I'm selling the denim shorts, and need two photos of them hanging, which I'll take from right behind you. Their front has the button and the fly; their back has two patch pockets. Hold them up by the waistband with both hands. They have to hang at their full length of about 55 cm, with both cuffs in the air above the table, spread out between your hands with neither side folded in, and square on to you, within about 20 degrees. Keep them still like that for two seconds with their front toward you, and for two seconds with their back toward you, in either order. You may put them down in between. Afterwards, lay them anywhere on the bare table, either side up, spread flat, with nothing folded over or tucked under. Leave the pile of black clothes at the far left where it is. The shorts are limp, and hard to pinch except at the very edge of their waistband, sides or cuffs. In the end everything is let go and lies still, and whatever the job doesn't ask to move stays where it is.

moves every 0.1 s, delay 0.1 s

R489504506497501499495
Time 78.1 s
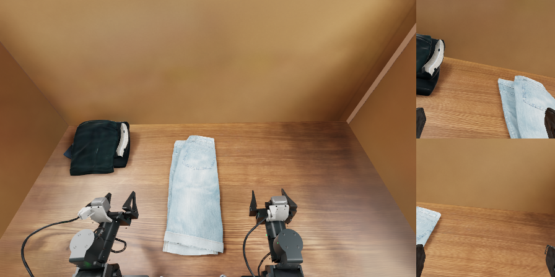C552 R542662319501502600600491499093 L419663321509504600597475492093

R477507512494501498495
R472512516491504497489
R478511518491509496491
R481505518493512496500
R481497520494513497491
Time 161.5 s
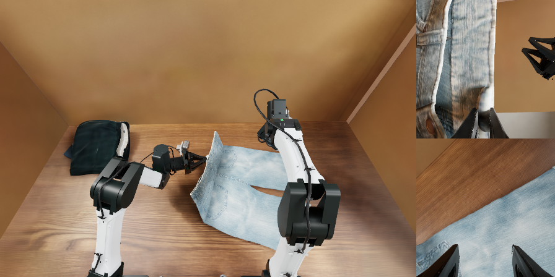C552 R556663376518583553573525436042 L491685368598504517505400494009

L501512480490511499492
L501511479492510500492
L501512480492510500492
L501512480492510500492
L501511481492509500492
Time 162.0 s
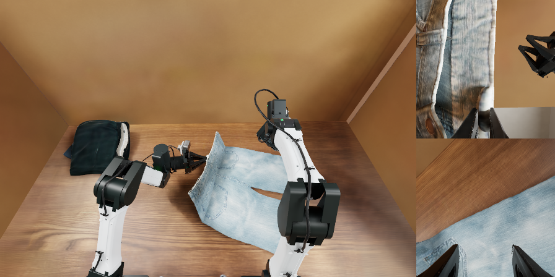C552 R556664376517583553573526437042 L491685367599503515504400495009

L501511482493508500492
L501510485494507500492
L501510488495505501492
L500510491495503501492
L500508493496502501492
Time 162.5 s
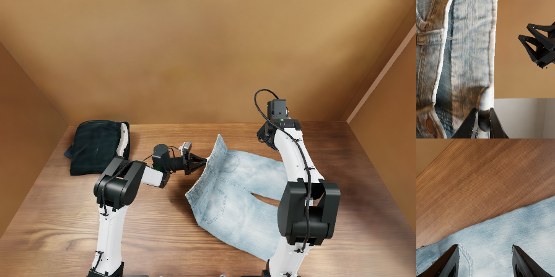C552 R556664376517583553573526437042 L491685365600503509503400497009

L500508494496501501492
L500507494496501500492
L500506496497501500492
L501506496497501500492
L501506496496501501492
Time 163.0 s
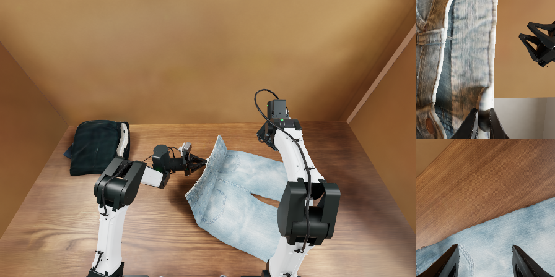C552 R556664376517583553573526436042 L491685364600503509503400497009

L501506496496501501492
L501506496496501500492
L500506496497501500492
L501506496496501501492
L501506496496501501492
L501506496497501500492
L501506496497501500492
L499506497496501501514
L497506497496501501500
L495505499498501500515
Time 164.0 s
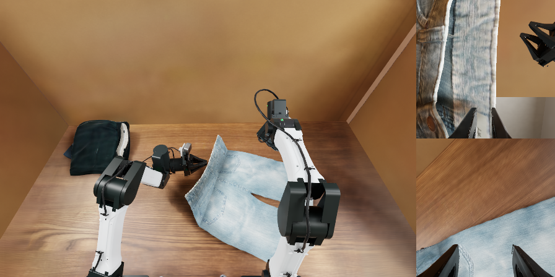C552 R556664376517583553573525436042 L490688363600505507504400504022

L496499504503499500505
L490499509506497503511
L485499514508496505509
L475498519515496510500
L470492524523496513500
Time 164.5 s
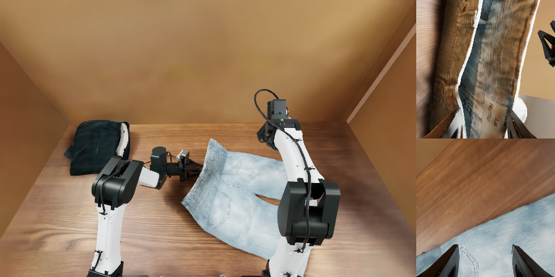C552 R556664376517583553573525436042 L484698359599512501512404526035

L478474531534497510500
L477467540541497511500
L476468542539497512500
L476467543540497512500
L478468544540497512500
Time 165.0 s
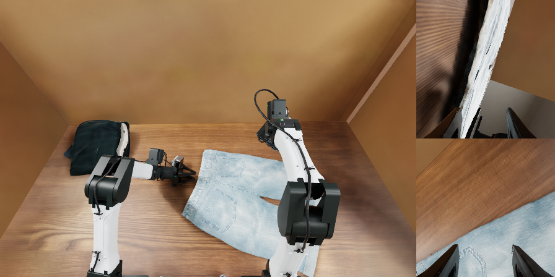C552 R556664376517583553573525436042 L476703358598521497522405523035

L481470542537497513500
L483471540534497513500
L484473539531497512500
L484474538530497512500
L484475538528497512500
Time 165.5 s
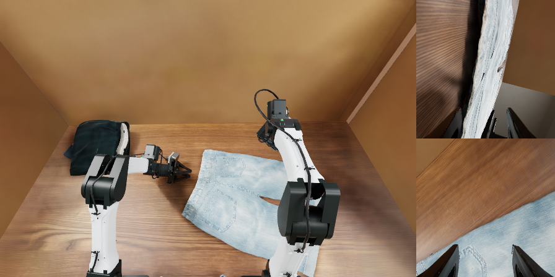C552 R556664376517583553573525436042 L472702361596527498527404513035

L484477536527497512500
L485478536526497512500
L487478534524497511500
L489478533523497510500
L490477532522497509500
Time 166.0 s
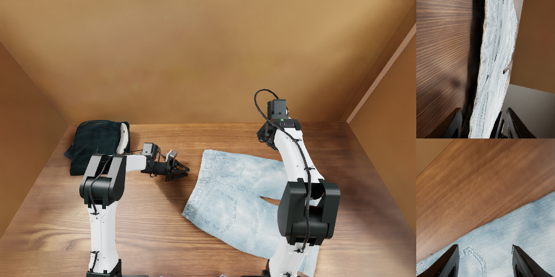C552 R556664376517583553573525436042 L470702362595530499530405508035

L490477532522497509500
L491477532521497509500
L491477532521497508500
L492479527518497507500
L494483518514497506500
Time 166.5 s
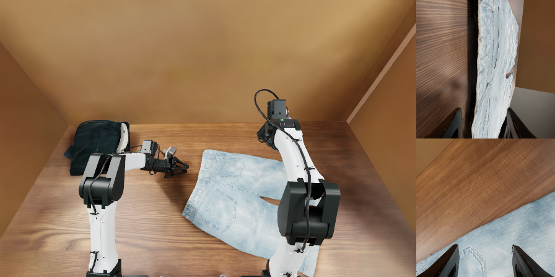C552 R556664376517583553573525436042 L469699367594533504533406498035

L497489511508498505500
L499496506503499503500
L500501502
L500503499
L500502498
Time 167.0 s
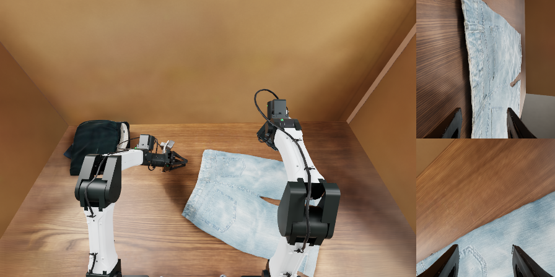C552 R556664376517583553573525436042 L468696370593536509537408490035

L501502498
hold
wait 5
R493503502501493498500 L502501493498497503500
R487507504502486497500 L503500487497493507500
R476515505502476494500 L502500476493487513500
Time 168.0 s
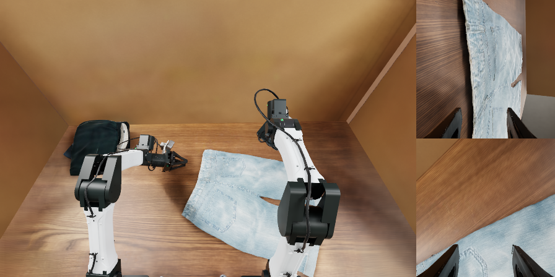C552 R556663378517581556575526440042 L467697369592538511539408491035

R466522503500468493500 L505498471491484517500
R460521503501462492500 L507499468489481520500
R453520503501458491500 L505503468488478522500
R450521502501456491500 L501507468488475524500
R449523503501455491500 L498508469489474525500
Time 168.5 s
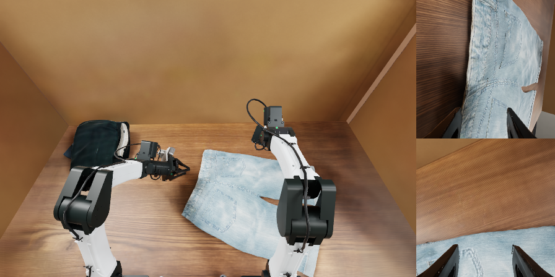C552 R547669382503577563595517474042 L471693355577559522559420507035

R450527503501455491500 L496508470489473525505
R449534503500455490500 L494509469490472525505
R449537501500455490500 L492510470491472526500
R448535501500454491500 L490509470491471526500
R449530503502454491500 L489508471493471526500
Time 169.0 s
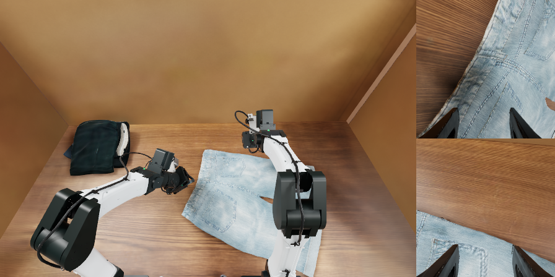C552 R534679386481577561597505524042 L474692340549583529577444531039

R448523506504454492500 L489504474495470526500
R448517507505454493500 L490498478497470525500
R448516506505454493500 L493491483500470524500
R449517506506454493500 L496489485502471523500
R449518505506454493500 L497494483501471523500
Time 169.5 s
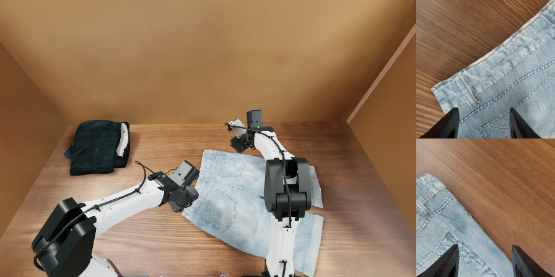C552 R520688390463580547572493569042 L473691324510596525579477557039

R449518505506455494500 L497499482501472523500
R450518505507455495500 L498500483502473522500
R455516503506460496500 L500499487504476518500
R460514502506464497500 L501499490505479515500
R470508499505475500500 L499500497505485510500
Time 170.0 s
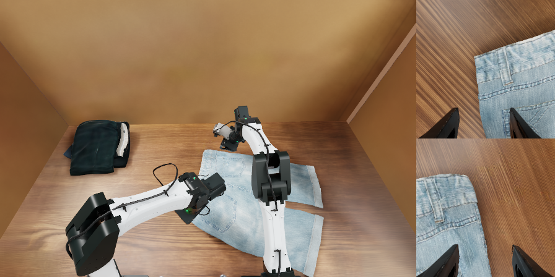C552 R508695394453584528531486594042 L474690313476596517565502576039

R477504498504484502500 L499502503506491506500
R483501495501490503500 L497503505505495504500
R484502494499493503500 L497503504504497505500
R484504493498495503500 L497503504504498505500
R485507493497495504500 L497503504503499505500
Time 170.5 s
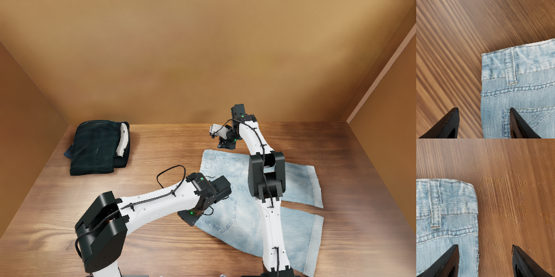C552 R506694395451583527521480596042 L474689313473595518559502581039

R486506494498496503500 L497503503503500504500
R491503496499498502500 L498501502
R496499498
hold
hold
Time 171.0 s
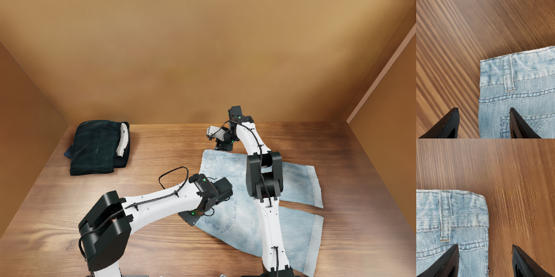C552 R502696394448582524518483597042 L474690313470593521559501581039

hold
hold
R493510503 L496513500
R485521506 L493524500
R486521504 L490524498
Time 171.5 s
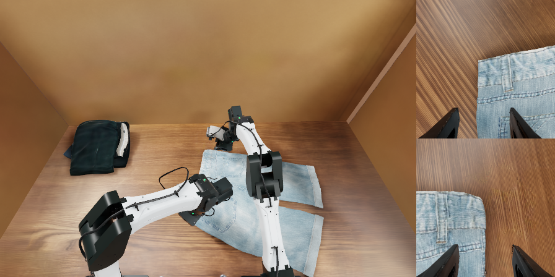C552 R500696396447581526518480596042 L474692314472593522559498581039

R486529502496501499500 L485525497497500503500
R488526506 L487524499
R489521510 L485525499497500502500
R490516511 L485523498497500503500
R493510509 L487517498497501502500
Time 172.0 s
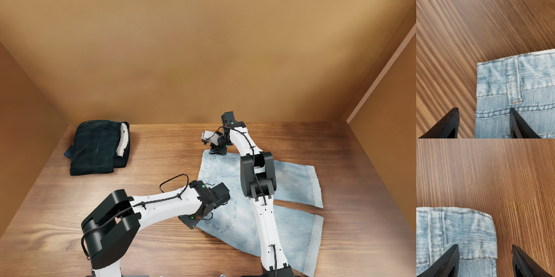C552 R494707395447582522517485597042 L472701314471593522558499581039

R496509508 L489515498498501502500
R498512507 L489514499498501502500
R499515506 L489514498497501502500
R499517505 L489514498497500502500
R500518504 L490514498498500502500
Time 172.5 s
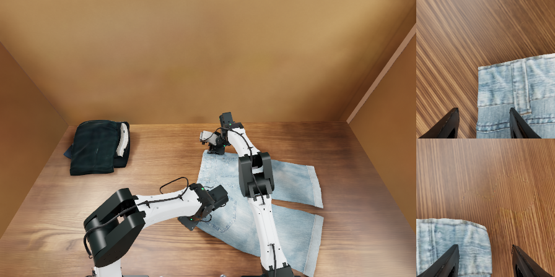C552 R493707397446581524517483597042 L471704314471593522558499581039

R500520503 L491514498498500502500
R501521501499501498500 L490512497498501502500
R501521499498501497500 L490509498498500502500
R502521497496501497500 L490507498498500502500
R503521496496501497500 L491506498498500502500
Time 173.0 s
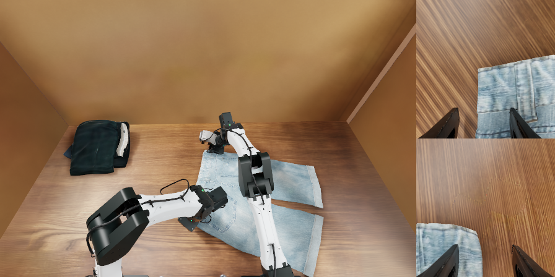C552 R493707399446580526517480596042 L471707314471593522558499581039

R502521496496501497500 L491506498498500502500
R502521496496501497500 L491506498498500502500
R502520496496501497500 L491506498498500502500
R502518496497501497500 L491505498498501502500
R503517496497501497500 L493504498
R503517496497501497500 L494503498
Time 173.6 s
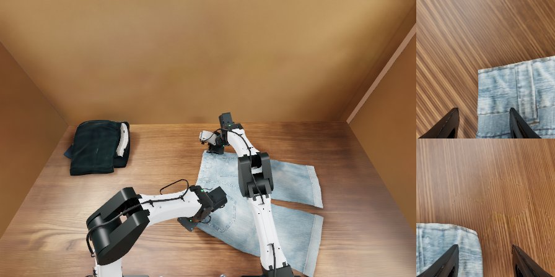C552 R492708399446580526517480596042 L471707314471593522559499581039

R502516496497501497500 L495502498
R502515496497501497500 L495502498
R503515496497501497500 L497502498
R503515496497501497500 L498501498
R503515496497501497500 L499501498
